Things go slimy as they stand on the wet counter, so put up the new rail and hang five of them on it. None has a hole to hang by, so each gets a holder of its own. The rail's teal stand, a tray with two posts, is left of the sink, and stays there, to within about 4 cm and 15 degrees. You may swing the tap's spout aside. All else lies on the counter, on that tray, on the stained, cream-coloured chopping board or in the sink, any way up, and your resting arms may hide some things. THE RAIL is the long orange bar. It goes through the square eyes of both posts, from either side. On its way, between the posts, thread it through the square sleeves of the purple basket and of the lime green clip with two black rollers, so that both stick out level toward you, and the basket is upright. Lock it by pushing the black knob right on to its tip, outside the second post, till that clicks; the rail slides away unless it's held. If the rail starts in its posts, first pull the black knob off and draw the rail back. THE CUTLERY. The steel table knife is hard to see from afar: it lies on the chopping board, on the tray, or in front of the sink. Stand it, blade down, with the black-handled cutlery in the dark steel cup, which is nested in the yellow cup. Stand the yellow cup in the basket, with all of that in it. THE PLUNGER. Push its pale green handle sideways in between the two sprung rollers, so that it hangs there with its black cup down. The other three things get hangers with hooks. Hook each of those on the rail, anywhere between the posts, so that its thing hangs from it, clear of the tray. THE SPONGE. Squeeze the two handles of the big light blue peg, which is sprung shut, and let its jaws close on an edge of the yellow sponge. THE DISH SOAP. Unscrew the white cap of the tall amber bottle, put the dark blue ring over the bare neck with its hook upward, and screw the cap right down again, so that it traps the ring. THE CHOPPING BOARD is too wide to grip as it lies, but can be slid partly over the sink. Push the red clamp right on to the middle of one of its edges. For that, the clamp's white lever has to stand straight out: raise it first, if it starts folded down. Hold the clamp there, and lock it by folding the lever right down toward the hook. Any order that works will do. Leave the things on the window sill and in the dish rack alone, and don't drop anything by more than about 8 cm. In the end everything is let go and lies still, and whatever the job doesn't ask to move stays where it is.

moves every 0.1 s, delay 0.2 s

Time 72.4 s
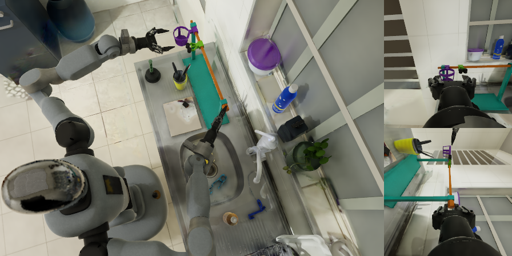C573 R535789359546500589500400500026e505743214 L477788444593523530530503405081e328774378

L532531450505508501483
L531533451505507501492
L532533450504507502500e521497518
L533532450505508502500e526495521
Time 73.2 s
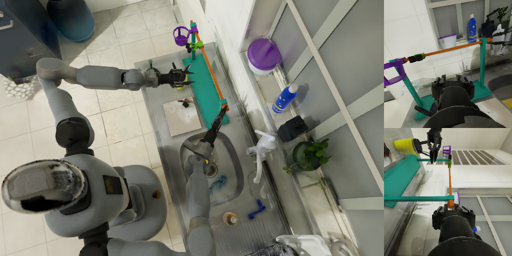C573 R535789359546500589500400500026e505743214 L504815406595527516510521403043e345766392

L537534464514510515500
L538537468517511520500
L531530479516512524500
L521526489514511527500
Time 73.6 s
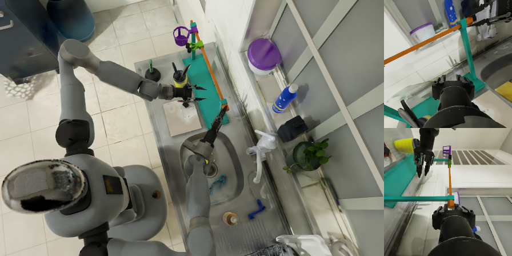C573 R535789359546500589500400500026e505743214 L519829389590542509490540409043e375748403

L506515500510510527500
L492512504507510529500
L472511514504508529500
L460509515501508529500e525461481
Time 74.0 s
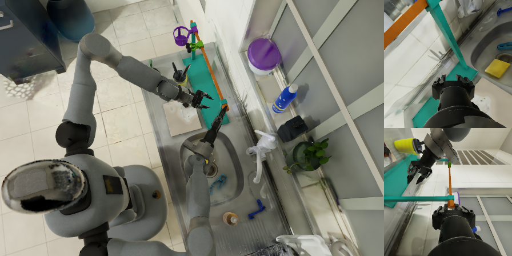C573 R535789359546500589500400500026e505743214 L523841383567575504456543421043e400732400

L448509518499505527500e519464482
L445505519499504524500
L440508517498504524500
L441507515497504524500
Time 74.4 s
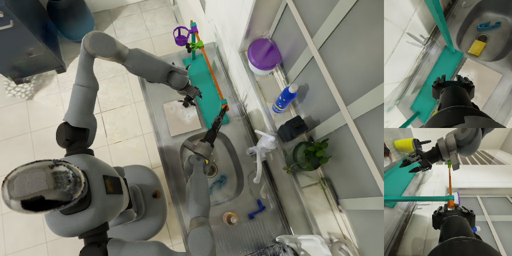C573 R535789359546500589500400500026e505743214 L504846387530595498434520428043e410718394

L468502511499502513500e514488489
L495500507e507493494
L501498502
L501499501
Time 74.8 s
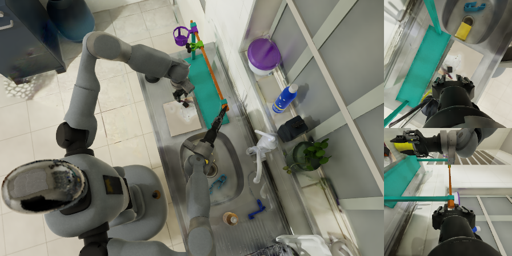C573 R535789359546500589500400500026e505743214 L485848392505600495428500430043e414713390

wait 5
L503510499501500502500
L504518497502500503500
L503516497502500503500
L502513499e518500491
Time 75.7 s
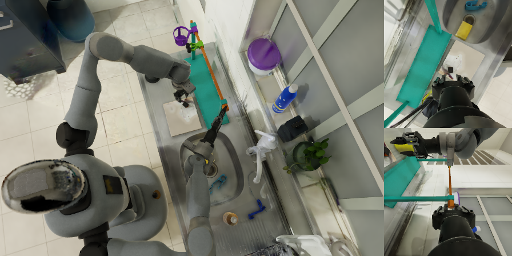C573 R535789359546500589500400500026e505743214 L486851392504600496428500431043e417714389

L502513500e517499491
L498513501
L498509501
L500507500
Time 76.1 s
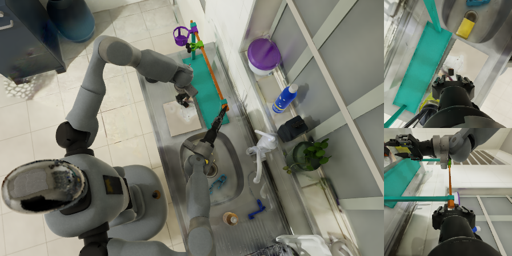C573 R535789359546500589500400500026e505743214 L487856391502600497428499431043e424715386

L501507499e510499494
L500508498e511499493
L498508501
L498509501
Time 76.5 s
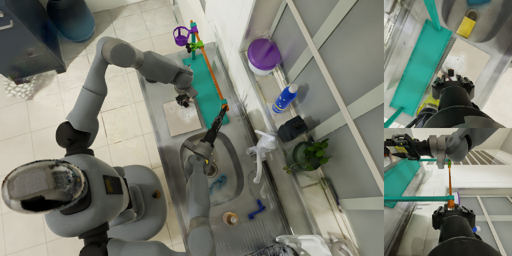C573 R535789359546500589500400500026e505743214 L488859391502600497428499430043e426715385

L499505500
L500502499500501500460
L501500499500501500460
L500500499501500500471
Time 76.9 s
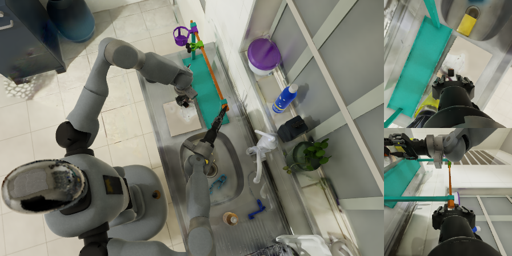C573 R535789359546500589500400500026e505743214 L487861391502600497428499431036e428716384

L500501500500500500475
L500501499500500501475
L500500500500500500475
hold
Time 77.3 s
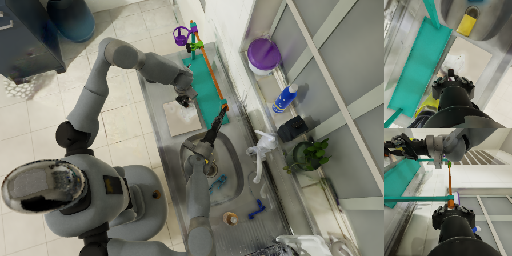C573 R535789359546500589500400500026e505743214 L487861391501600498428499431026e428716384

hold
hold
hold
hold
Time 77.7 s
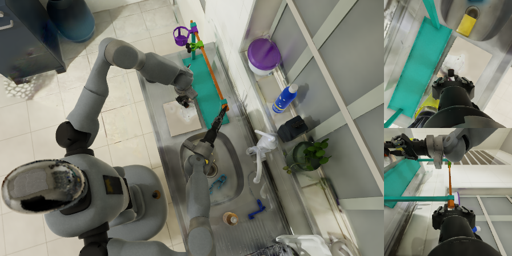C573 R535789359546500589500400500026e505743214 L487861391502600498428499431026e427715384

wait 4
R499498500 L500481501
R499498500 L499461501
R499498500 L498446509503501496490
R499498500 L492442515504503494490
R499498500 L487441517504503493490
L488440517505503492490
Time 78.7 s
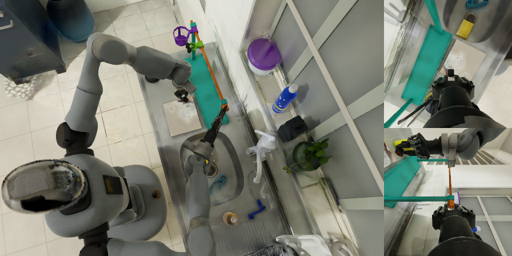C573 R535789359546500589500400500026e505743214 L486844394505600500427504432026e418706383

L489441519506504490490
L490441521506505489490
L490442523507505488490
L493442526508505487490
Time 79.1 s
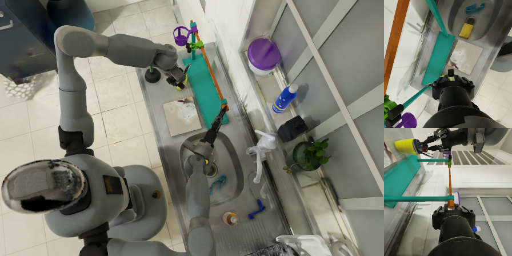C573 R535789359546500589500400500026e505743214 L482818403519598508424519437026e395694380

L494445530509505486490
L495446535511506484490
L496450541512506482490
L497454546511506481490e450519499
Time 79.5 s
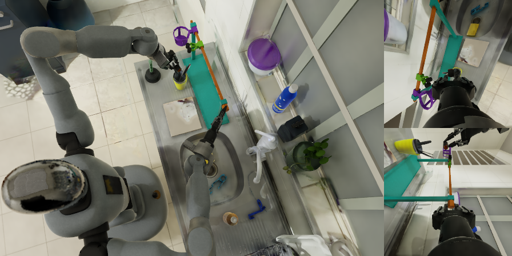C573 R535789359546500589500400500026e505743214 L480794416539590518426542448026e372690375

L498463552511506480490e456528507
L500467558511506479490
L501478562511506479490
L503484567511505477490
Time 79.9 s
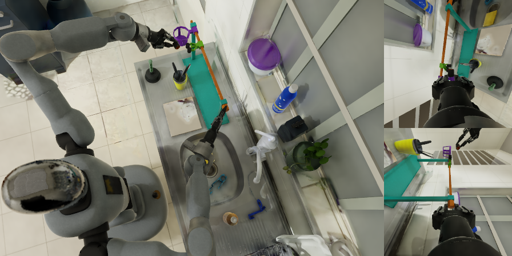C573 R535789359546500589500400500026e505743214 L480776435566571526438570466026e353698376

L506498566510503477490
L509506568510502477490
L515521560509502478490
L519530557508501478490
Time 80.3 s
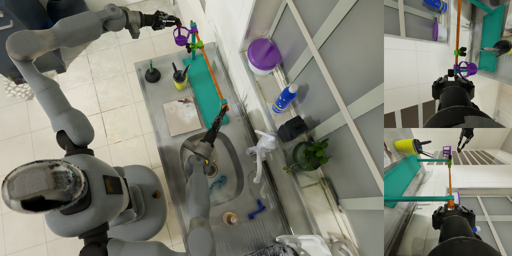C573 R535789359546500589500400500026e505743214 L484771461587539529464592485026e349715385

L524541545507501480490
L525547540508499482490
L513528525504498490490
L500511512
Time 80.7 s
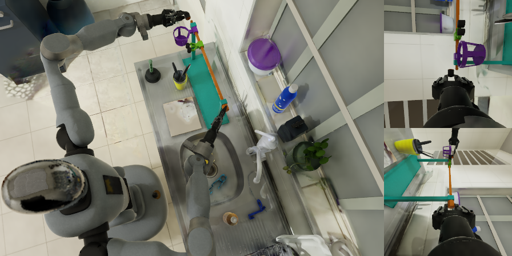C573 R535789359546500589500400500026e505743214 L495785479596506527495600497026e360741399

L494490510
L498495504
L499497502
L499497502
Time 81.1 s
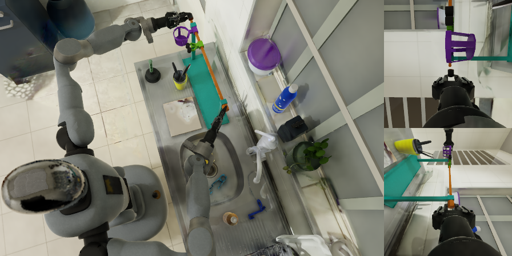C573 R535789359546500589500400500026e505743214 L497791483596501529499600499026e365753401

L499497502
L499498502
L499499501
hold
hold
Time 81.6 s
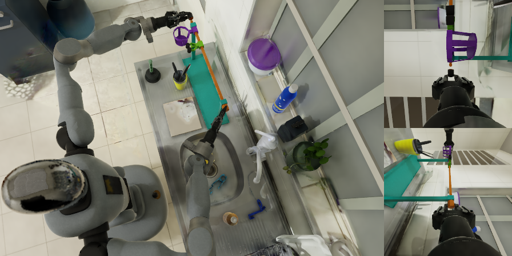C573 R535789359546500589500400500026e505743214 L497790484596500529500600499026e365753401

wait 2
L500501497500501501490
L500501494500502501490
L500501493
L502502493500502501490
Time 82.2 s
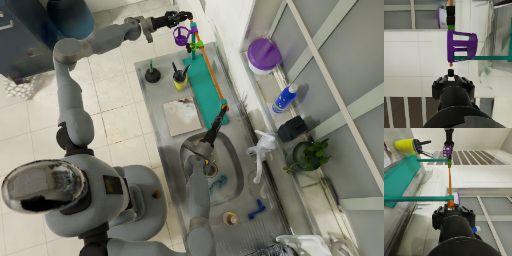C573 R535789359546500589500400500026e505743214 L497789483596501528500600499026e365752401

L502502493
L502501494
L502501493
L502502492
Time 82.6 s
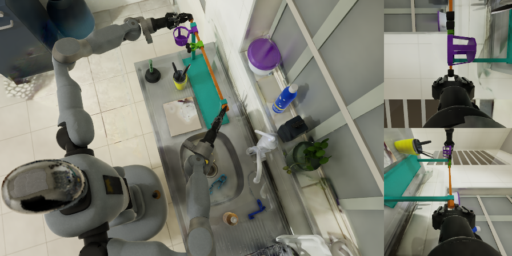C573 R535789359546500589500400500026e505743214 L497789481596501527499600499026e364751401

L502501493
L502501494
L503501492
L503501493
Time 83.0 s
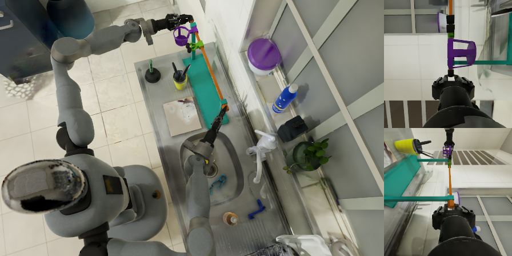C573 R535789359546500589500400500026e505743214 L498789479596501527499600499026e364750401

L502501495
L502501496
L502501496
L501501496
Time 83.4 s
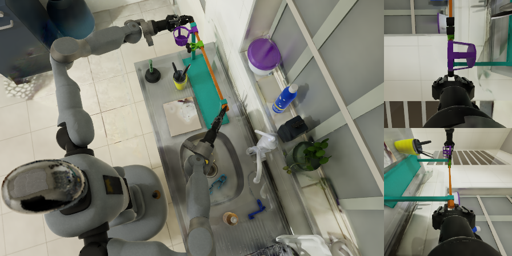C573 R535789359546500589500400500026e505743214 L498789477596501527499600499026e363749401

L501501496
L502501497
L502501497
L501501497
L501501498
hold
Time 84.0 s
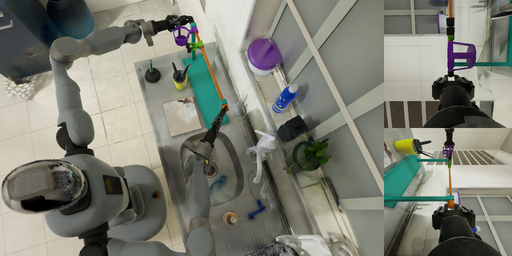C573 R535789359546500589500400500026e505743214 L498789477596501527499600499026e363749401

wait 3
R498499501501499499490 L501501498
R496498503 L502502495499501500490
R494498504501498500490 L503503492
R492497505 L504503491
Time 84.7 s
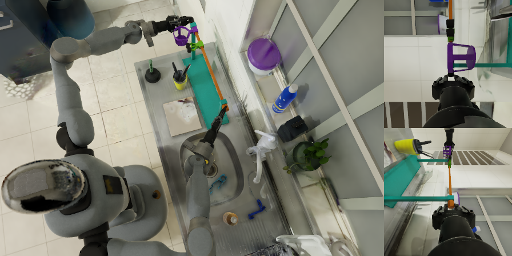C573 R535789359546500589499400500026e505743214 L499790476596501526499600499026e363749401

R490497507 L504503490499502500490
R488496508501497500490 L505504487498503500490
R489496508501497500490 L505504488498503500490
R489496507501497501490 L505504488498503500490
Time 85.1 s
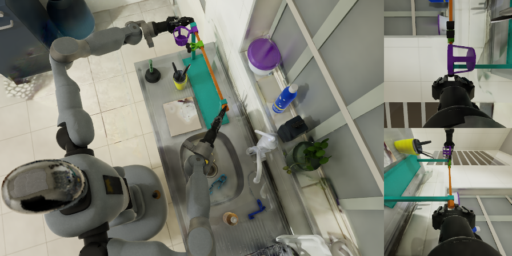C573 R535789359546499589499400500026e505743214 L499790475596501526499600499026e363749401

R491497506 L504503490499502500490
R494498504501498500490 L502502493
R495498504 L502502494
R497499502500499500490 L500501496500501500490
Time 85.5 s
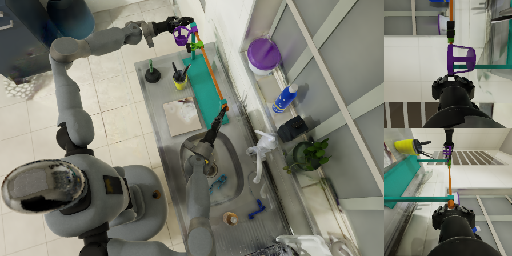C573 R535789359545499589500400500026e505743214 L499790475596501527499600498026e363749401

R499499501 L499500499
R500500500500500500490 L499500500500500501490
hold
hold
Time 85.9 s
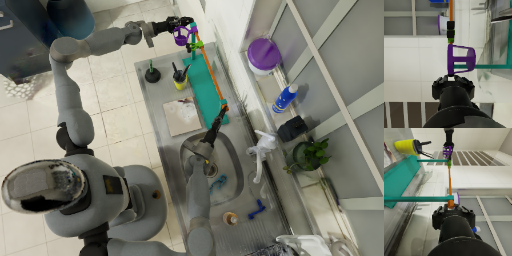C573 R535789359545499589499400499026e505743214 L499790475597501526499600498026e363749401

hold
hold
R500500500500500500520 L499500500500500500515
R500500500500500500520 L499500500500500500515
R500500500500500500517 L498500500500500500513
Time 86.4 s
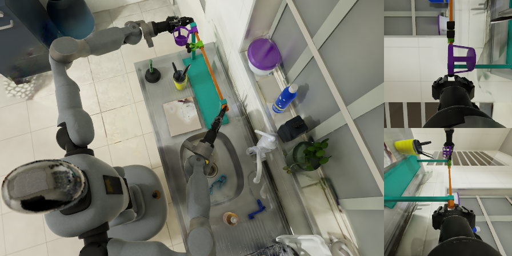C573 R535789359545499589499400499027e505743214 L499790475597502526499600498026e363748401

R504504497499501501505 L497499503
R499504486 L478499504
R492504475 L458499506
R485503467 L446495502497495502540
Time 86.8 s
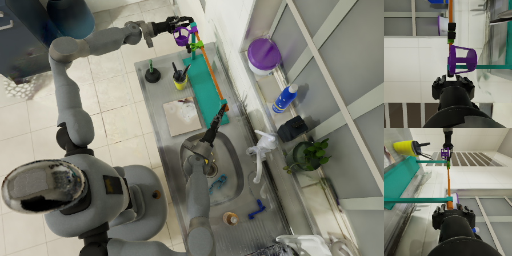C573 R534788359545498590499400499045e505743213 L497790474597501525499600498039e362746400

R482503464 L446490492493492502540
R489502478 L452480477485487504540
R496502493 L456475468477482505532
L470477448472485504520
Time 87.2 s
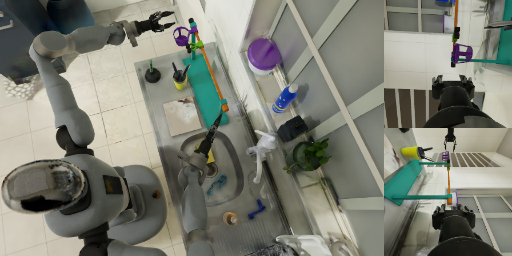C573 R528789347545499589500400499045e504741204 L475785475593505535498599490076e356725393

R502501499 L480490437469488503509e485439443
R502501499e499492505 L490502433468490501500e489456452
R502501499e499491505 L494511436469491501500
L499528441468492498500
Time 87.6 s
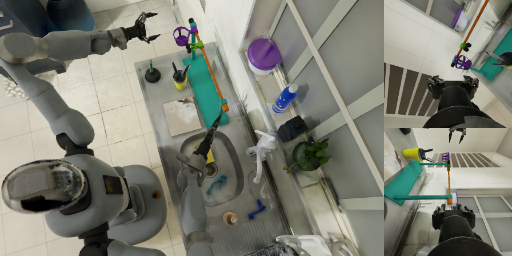C573 R528789347545499589500400499045e504741203 L461777457582529549500586449101e347698372

L501536449469491496500
L504550459472492495500
L508556467475492493500
L510561477478494493500
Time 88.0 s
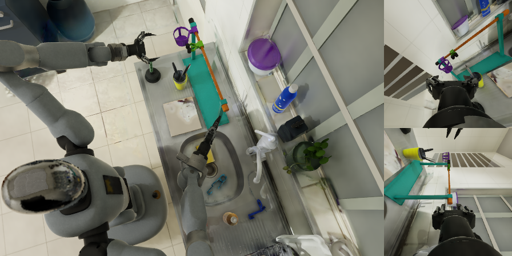C573 R528789347545499589499400499045e504739204 L460790435577548542512553416101e344694365

Re499491506 L514560483482496493500
Re499491506 L514561491484496493500
L514562493485497494500
L513563495485497494500
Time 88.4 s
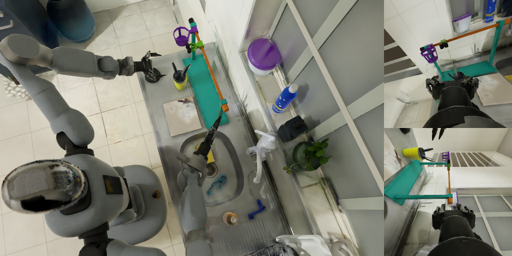C573 R528789346545499589500400499045e504738205 L466815424580551532523523405101e346708380

L514563495485497494500
L507538500492497497500
L500511506
L499499507
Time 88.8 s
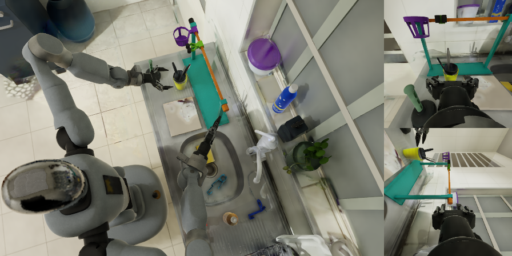C573 R528789346545499589500400499045e504737205 L472839419583550523527500404101e354727393

L499499504
L499499503
L499499503
L500500503
L500500502
hold
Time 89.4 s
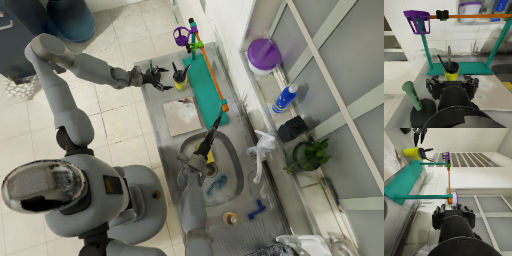C573 R528789346545499589500400499045e504737206 L472840420583550524528500404101e354729394

hold
hold
L511505500
L520509501
L517506500
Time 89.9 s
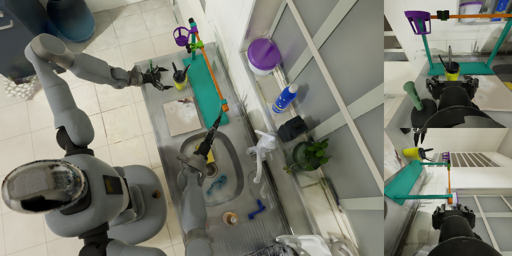C573 R528789346545499589500400499045e504737206 L472841421583550525528500404101e355729395

L512504503
L512506504
L512505503
L508503503
